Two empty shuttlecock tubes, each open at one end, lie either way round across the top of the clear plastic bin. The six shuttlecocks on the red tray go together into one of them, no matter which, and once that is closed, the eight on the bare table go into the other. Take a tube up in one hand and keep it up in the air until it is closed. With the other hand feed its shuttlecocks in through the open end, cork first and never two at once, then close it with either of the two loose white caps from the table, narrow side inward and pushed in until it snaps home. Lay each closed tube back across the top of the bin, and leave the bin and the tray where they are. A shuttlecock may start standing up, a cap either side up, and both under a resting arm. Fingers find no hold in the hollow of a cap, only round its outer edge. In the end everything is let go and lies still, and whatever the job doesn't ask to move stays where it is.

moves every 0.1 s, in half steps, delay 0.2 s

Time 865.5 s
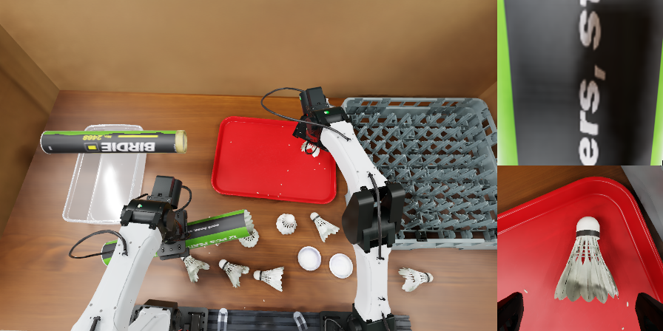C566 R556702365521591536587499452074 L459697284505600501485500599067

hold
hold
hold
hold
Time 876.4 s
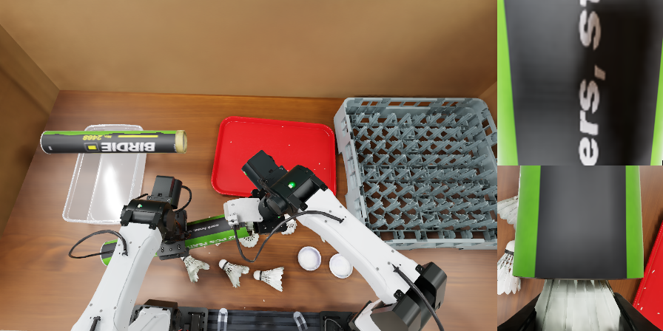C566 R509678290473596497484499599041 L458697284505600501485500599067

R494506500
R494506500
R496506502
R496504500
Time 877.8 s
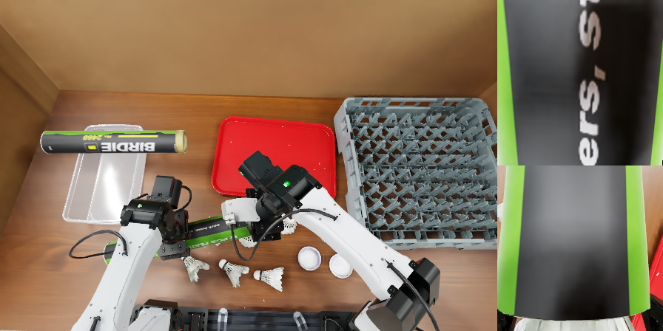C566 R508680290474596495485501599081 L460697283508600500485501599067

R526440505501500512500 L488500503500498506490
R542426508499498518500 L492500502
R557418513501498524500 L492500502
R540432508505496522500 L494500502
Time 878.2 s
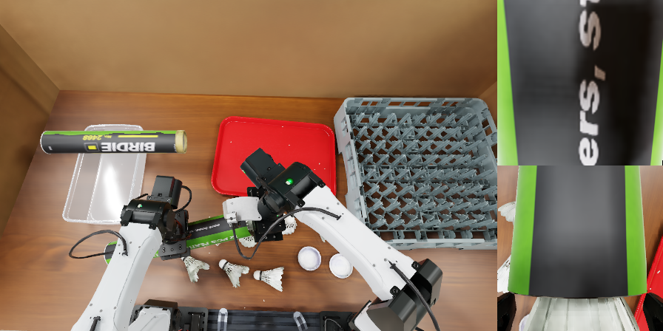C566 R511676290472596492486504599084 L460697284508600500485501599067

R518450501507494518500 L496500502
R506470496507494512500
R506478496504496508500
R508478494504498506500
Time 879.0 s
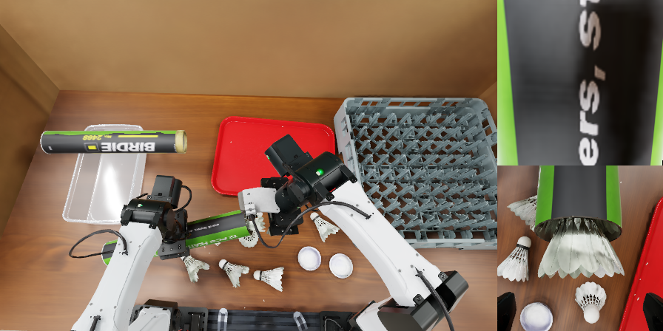C566 R516668292464593494485500599084 L459697284506600501485500599067

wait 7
R502504500
R502504500
R502518500498500500460
R504532498498500502460
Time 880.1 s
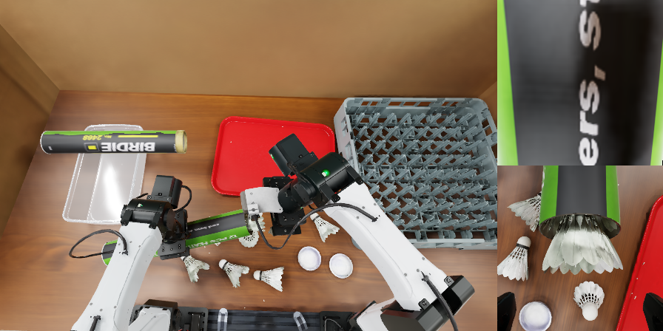C566 R516667292463593495484499599084 L459697284506600501485500599067

R500540500498500504460
R494540500498500506465
R472534497500500506477
R454530494500500504494
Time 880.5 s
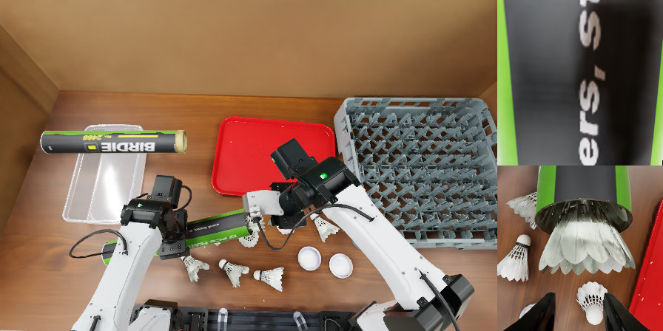C566 R517673291463593493485501599024 L459697284506600501485500599067

R433526489
R415530480
R435532485494502496500
R464532496494504494500
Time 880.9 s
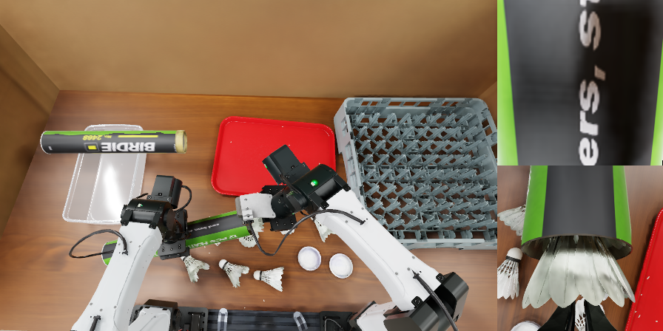C566 R509676290458591496483497599008 L459697284506600501485500599067

R482520505496506494500
R509488510498504500500
R533464514498502502500
R553444519500500508500
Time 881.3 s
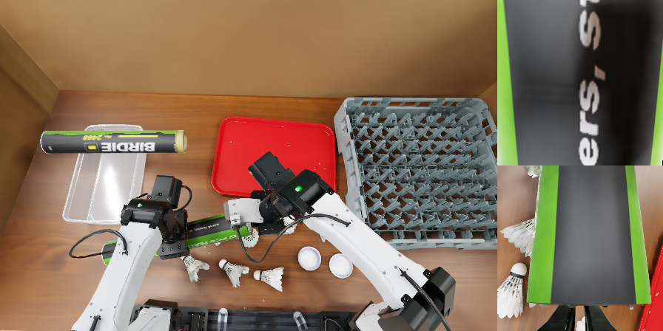C566 R506678288459591493484500599008 L459697284506600501485500599067

R560424529507498518500
R533436522511496519500
R505456516511492515500
R486476509507492510500
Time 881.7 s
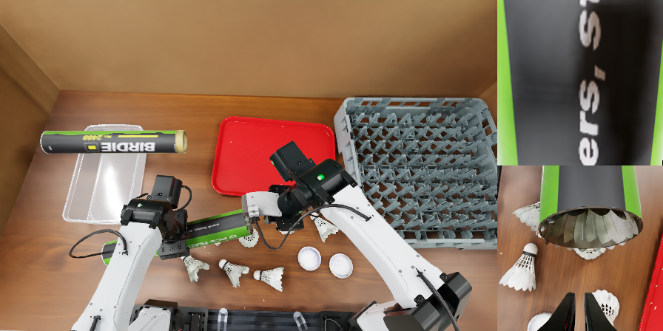C566 R518671290458590491489504599008 L459697284506600501485500599067

R486484509504494506500
R489486511504496504500
R489488511504498504500
R490494509
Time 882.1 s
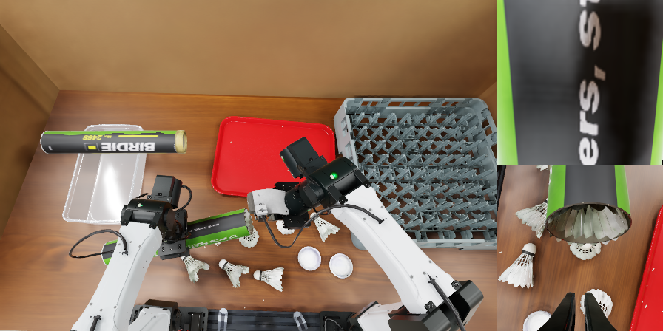C566 R517669290455589492485502599008 L459697284506600501485500599067

R494502504
R496504504
R496506504
R496504502
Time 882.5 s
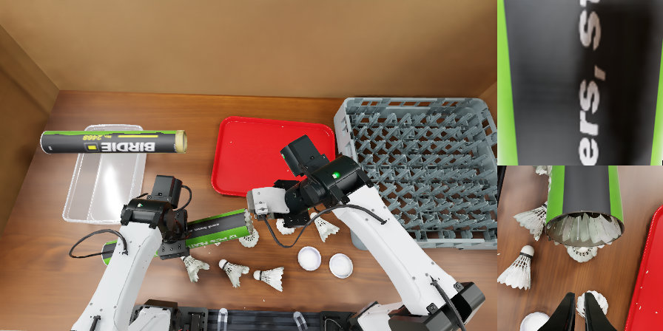C566 R517668291454589493485501599008 L459697284506600501485500599067

hold
hold
hold
R520520491502500492540
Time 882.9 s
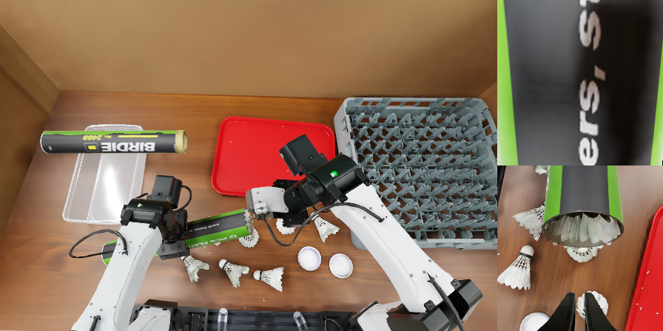C566 R517668291455589492485501599008 L459697284506600501485500599067

R541540480503502482540
R560558469505502472540
R574560460506502468537
R578554462510500467525
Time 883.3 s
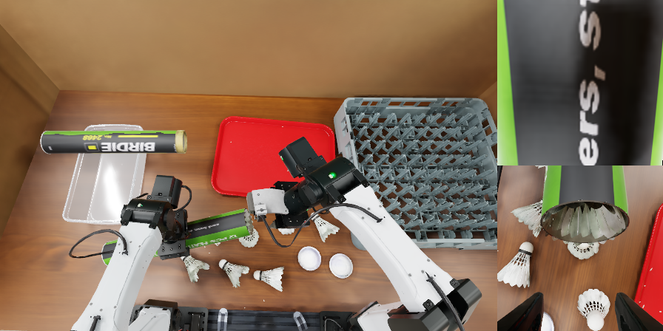C566 R520674289460591491486503599059 L459697284506600501485500599067

R580554462510500467507
R582556462508498468500
R582558460508498468500
R582556460508498468500
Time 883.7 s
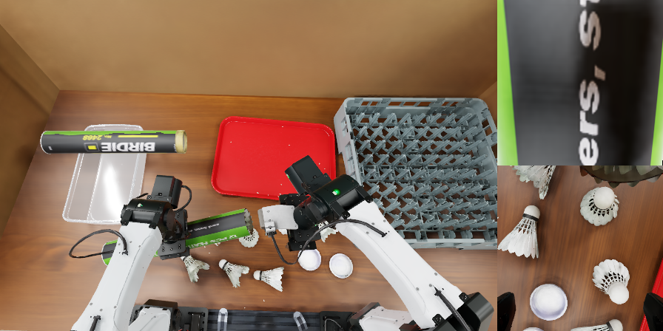C566 R530682284473596494486502599084 L459697284506600501485500599067

R582554458508498468500
R582552460508498468500
R578550462508496468500
R563538471507498474500
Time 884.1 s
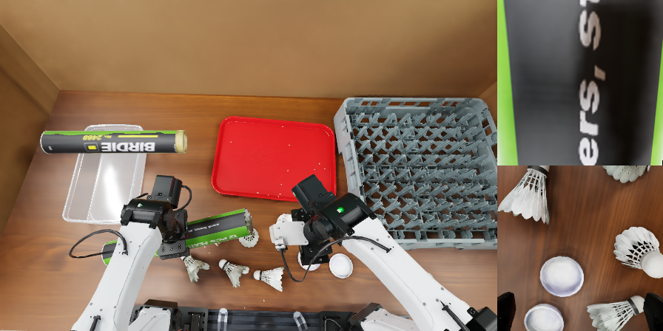C566 R539689278485599496486502599084 L459697284506600501485500599067

R547538480505498482500
R533542486505498486500
R529544484503498488500
R529538482501498490500
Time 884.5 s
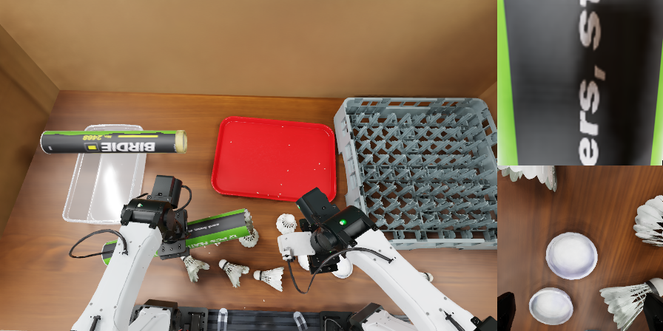C566 R546696275495600499485500599084 L459697284506600501485500599067

R525532483501498490500
R523528485502498492500
R523524485502498492500
R523524485500498492500
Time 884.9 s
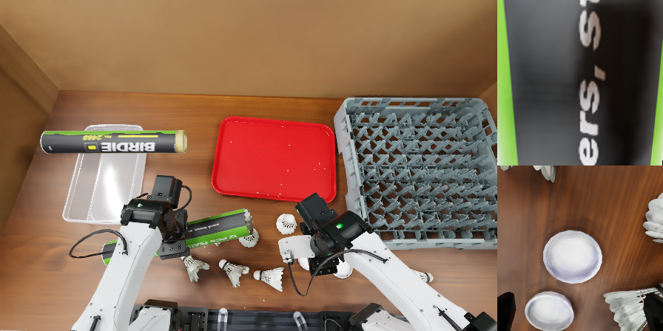C566 R547701275497600499485500599084 L459697284506600501485500599067

R523524485502498492500
R521524485502498492500
R521518485500498492500
R519512487500500492500
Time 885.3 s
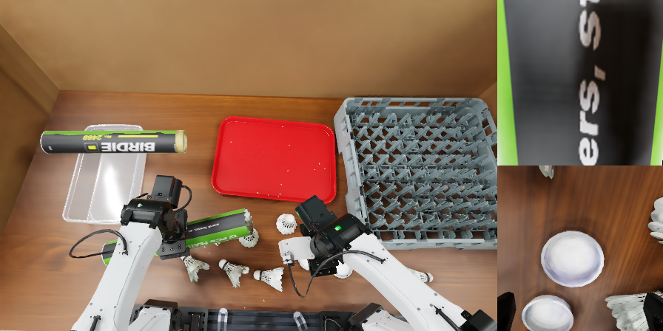C566 R548703274497600500485500599084 L459697284506600501485500599067

R517510487500500492500
R517510487500500494500
R517510487500500494500
R517510487500500494500
R514506491
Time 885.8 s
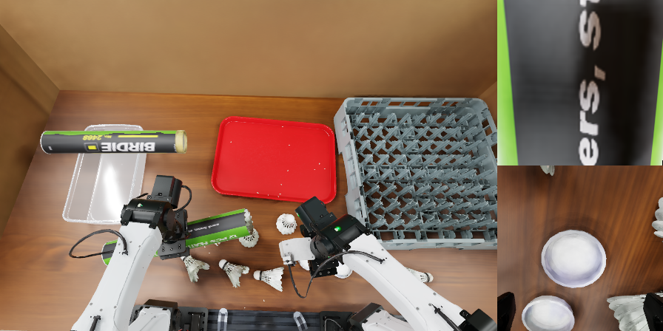C566 R549704274498600499484501599084 L459697284506600501485500599067

R510502495
R506500498
hold
hold
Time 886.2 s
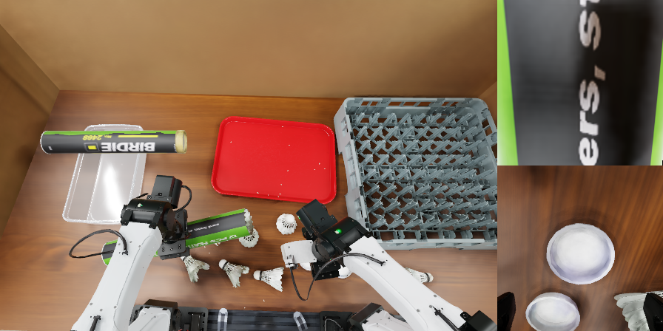C566 R550705273500600499484501599084 L459697284506600501485500599067

L513472485503510488490
L527444473507518474490
L540418464514526463490
L546406466522530457490
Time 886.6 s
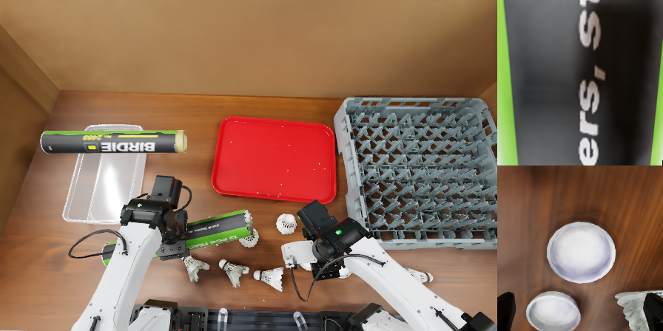C566 R551705272500600500484500599084 L460695281509600498487503599067

L550406459524532457490
L552410455524534457490
L557428483518534457490
L561444513510536459490
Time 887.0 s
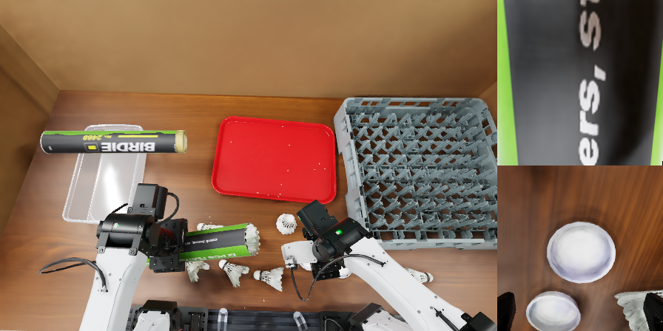C566 R551705272500600500484500599084 L466682275527596504498497600067

L550474535498530470490
L536494538493522480490
L526506533493514488490
L520502529497512490490
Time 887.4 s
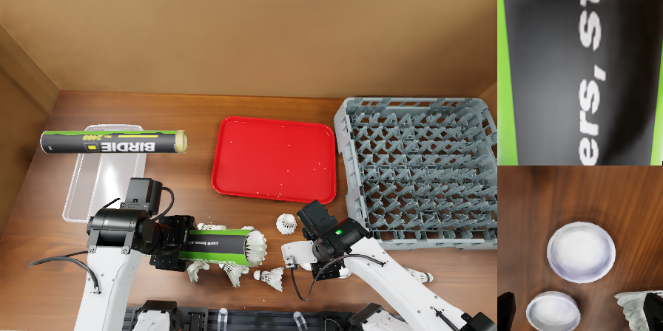C566 R551705272500600500484500599084 L473675277543590499512496599067

L517500527500510492490
L515500523500508494490
L513500521500508494490
L513500519500506494490
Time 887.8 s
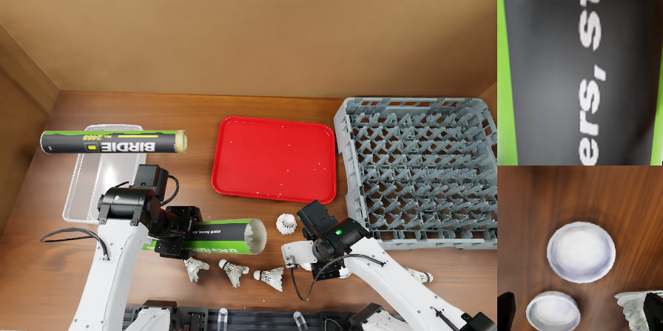C566 R551705272500600500484500599084 L474677281545589494515499599067

L513500519500506494490
L513500519500506496490
L511498515502506496490
L511498509502506496490
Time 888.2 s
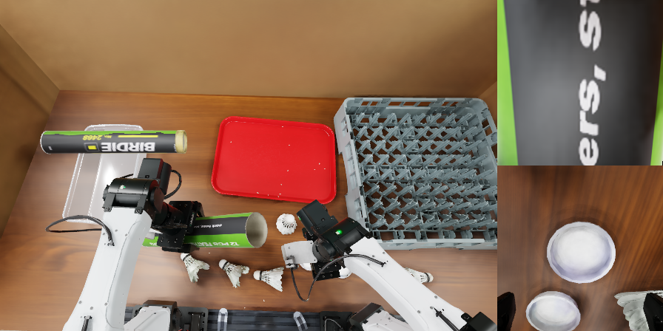C566 R551705272500600500484500599084 L475678283545589491516502599067

L508496506504504496490
L508496506504504496490
L508496504504504496490
L508496504504504496490
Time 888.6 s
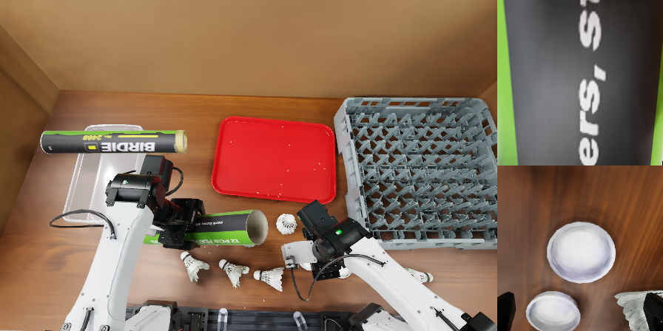C566 R551705272500600500484500599084 L476678284545589490517502598067

L506496504
L504496504
hold
hold
hold
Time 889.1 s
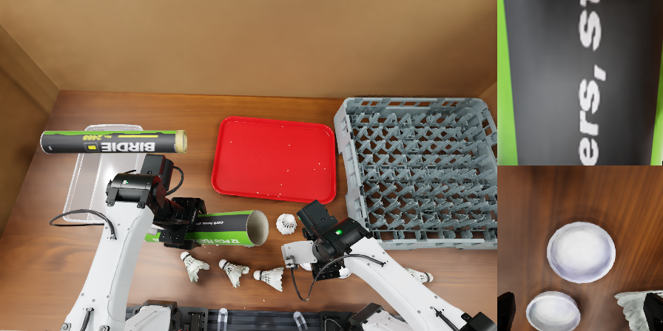C566 R551705272500600500484500599084 L476677285546588491518500598067

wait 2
R498526500
R498546500
R502556496
R504542494496500496500
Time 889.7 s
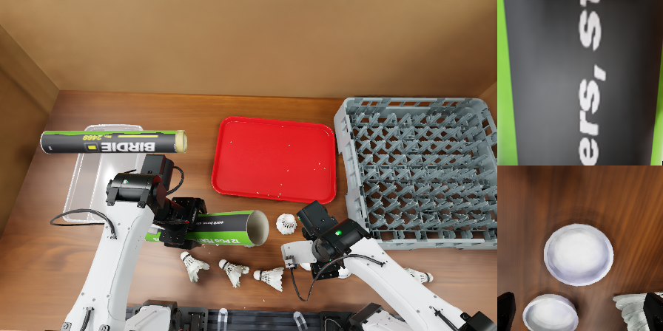C566 R550707273499600501484499599084 L476677285547588491519500598067

R504536494496500496500
R500534498
R502536496496500496500
R502532494494500496500
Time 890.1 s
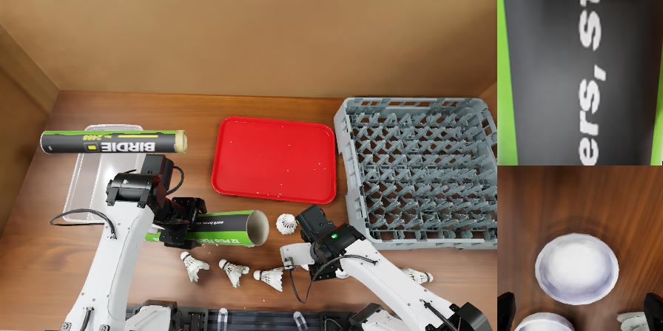C566 R550713273499600502484497599084 L476677285547588491519500598067

R502528496496500496500
R502526496
R502526494
R502526496
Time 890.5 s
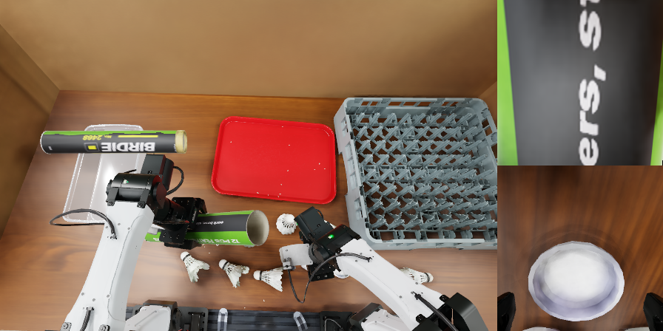C566 R550717273499600502484498599084 L476677285547588491519500598067

R500522496
R502516496
R502512496
R500510496
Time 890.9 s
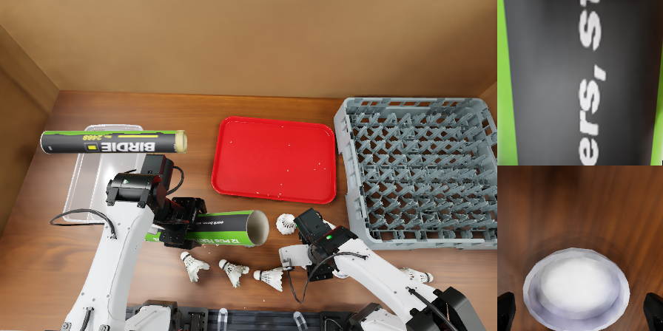C566 R550719273499600502484498599084 L476677285547588491519500598067

R500510496
R500510496
R500506498
hold
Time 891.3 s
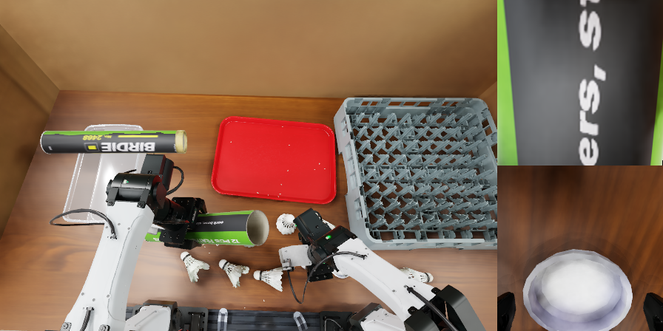C566 R550720273500600501484499599084 L476677285547588491519500598067

hold
hold
hold
R500500502500502500474
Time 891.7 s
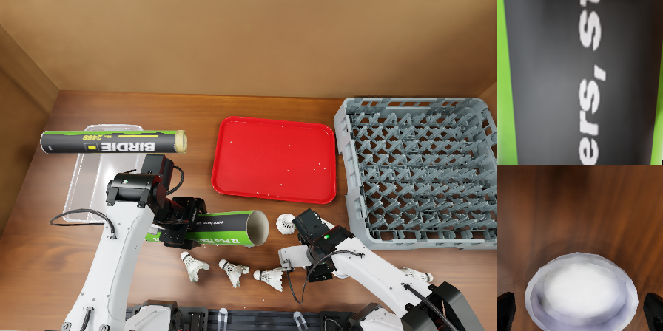C566 R550721272500600500483500599084 L476677285547588491519500598067

R500498502500500500474
R500498502500500500487
R500498502502500500492
R500496504502500500492
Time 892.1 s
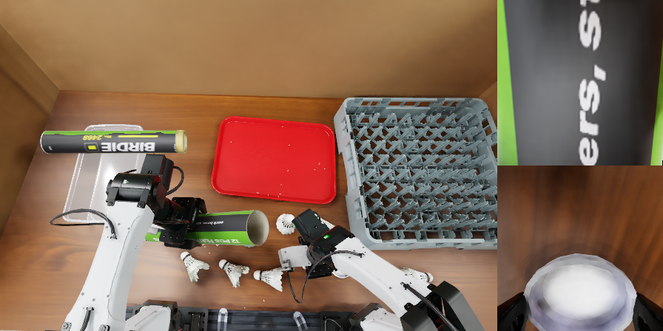C566 R550721272500600500484500599067 L476677285547588491519500598067

R500496502500500500492
R491460518508500504490
R480422533514500509490
R485390525510500505490
R496376506502500502490
R500416498
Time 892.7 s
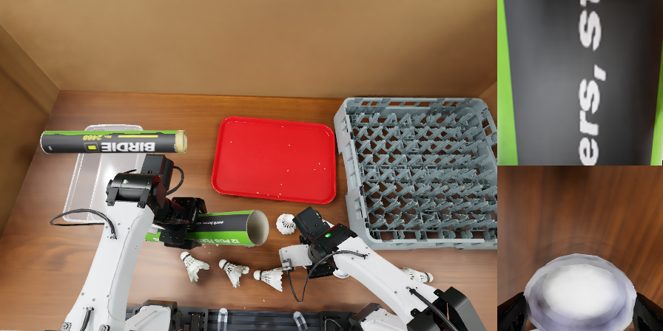C566 R550715272501600499484501599067 L476677285547588491519500598067

R493456510506500504490
R493480510506500504490
R494484506506500504490
R494484508506500504490
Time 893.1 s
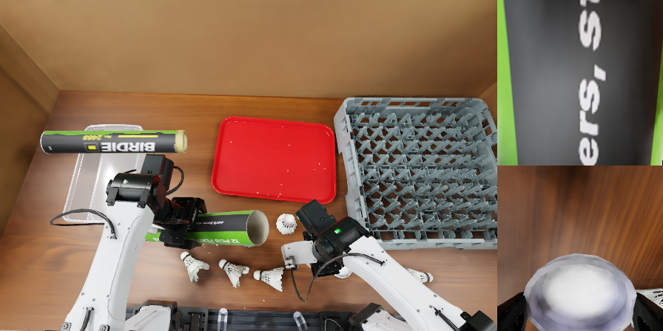C566 R551704272502600498484502599067 L476677285547588491519500598067

R494484508506500504490
R496486508
R496490504
R498496502
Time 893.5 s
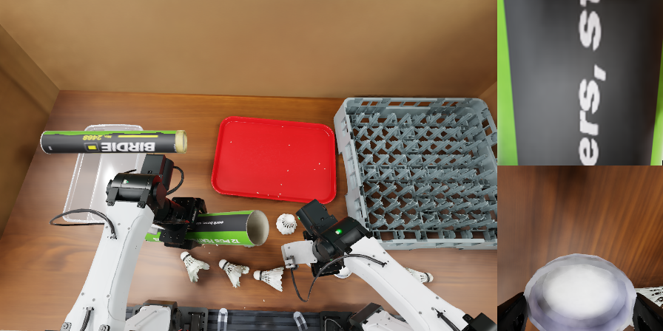C566 R550703273501600500484500599067 L476677285547588491519500598067

hold
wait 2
R495458516499506514490
R488416531500512530490
R482384541504514544490
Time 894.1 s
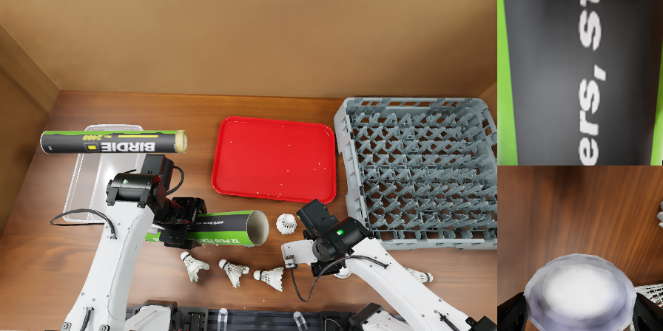C566 R550701273501600500484500599067 L476677285547588491519500598067

R482374535507512550490
R477374521507508550490
R471372518509504550490
R461372512511504550490
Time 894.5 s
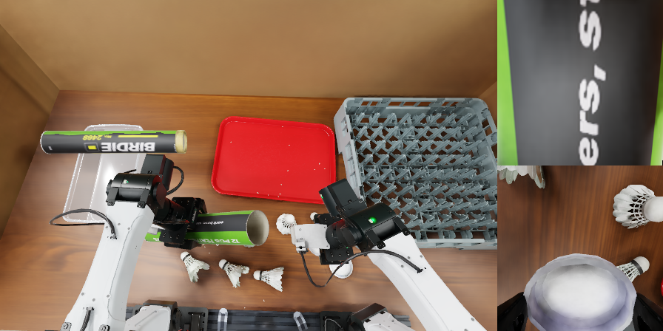C566 R550682278483598504495495600067 L476677285547588491519500598067

R453372512511504550490
R442376507508504548490
R434378505506506548490
R428382496502506546490
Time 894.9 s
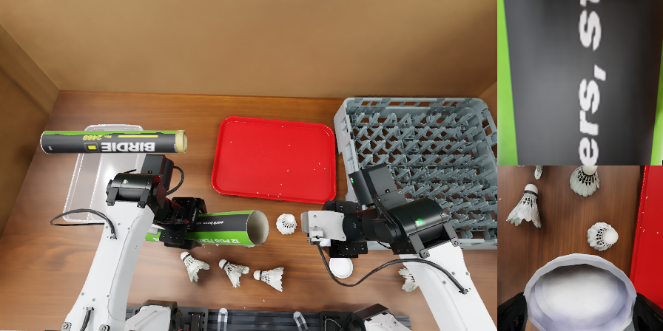C566 R544658281459590514500485599067 L476677285547588491519500598067

R421388486496504544490
R420394472490500543490
R424398466484500541490
R435438473484500531490
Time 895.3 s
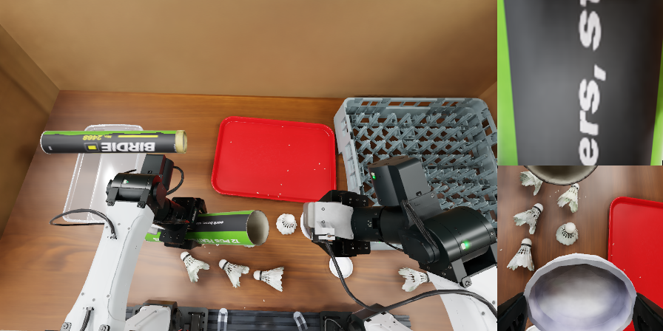C566 R535639280443580521505478597067 L476677285547588491519500598067

R443476485483500523490
R454506496485500513490
R464514498486500509490
R470522498486500505490
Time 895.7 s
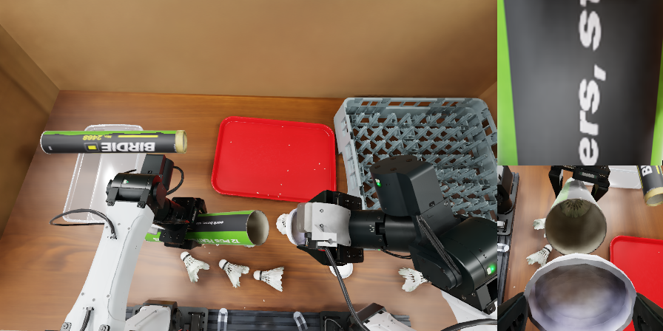C566 R526627276431570519507481598067 L476677285547588491519500598067

R474524499486500505490
R476522499488500503490
R478522497490500503490
R480520497492500502490
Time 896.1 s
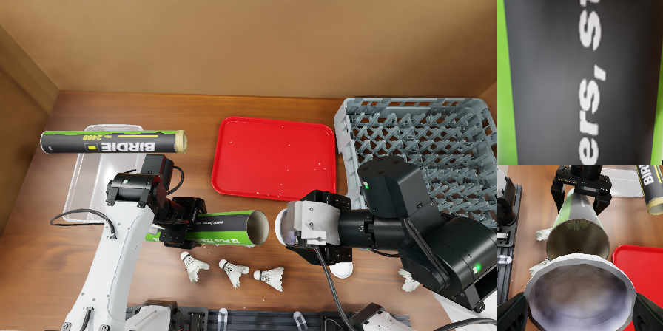C566 R521628276429568517508483598067 L476677285547588491519500598067

R488520501492500500490
R494518500492500498490
R496518502494500498490
R496518502494500498490
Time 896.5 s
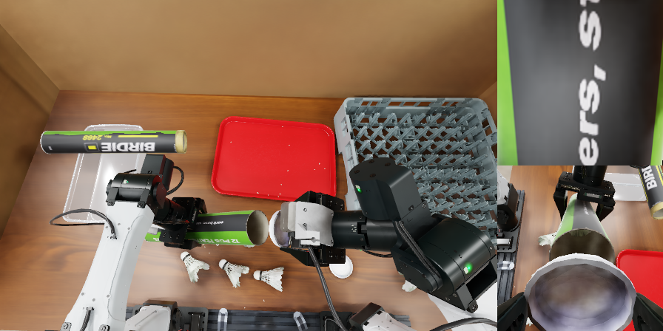C566 R519628275428567516508484598067 L476677285547588491519500598067

R496518502494500498490
R496518502494500498490
R496516502
R496510502
R496506500
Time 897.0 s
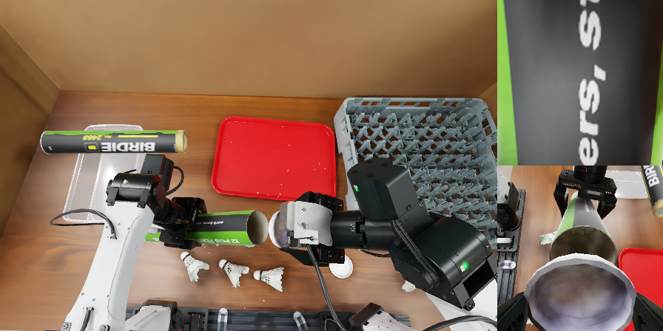C566 R519629275428568516508486599067 L476677285547588491519500598067

hold
hold
hold
hold
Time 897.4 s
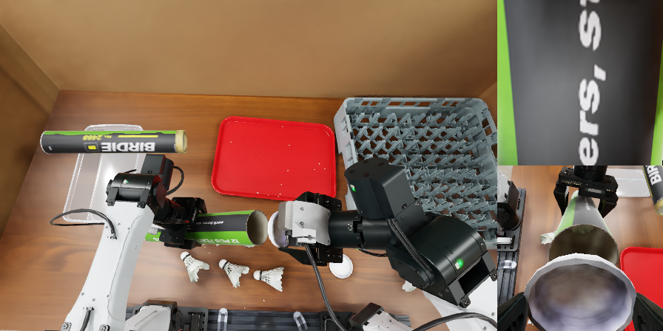C566 R519630275428568515508487599067 L476677285547588491519500598067

R488508503
R480516505
R478520507
R484520507498500500490
R488516509
